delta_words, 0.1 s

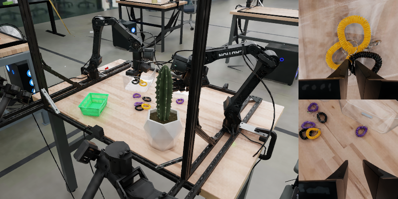R 165 540 1029, -15 82 55, 96 -1 28, 24. L -78 667 1422, -1 100 1, -50 0 -87, 10. Camera 695, 0 50 87, 100 0 0

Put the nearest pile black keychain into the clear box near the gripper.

R right 0 tipaway 0 open 1 L right 0 close 7
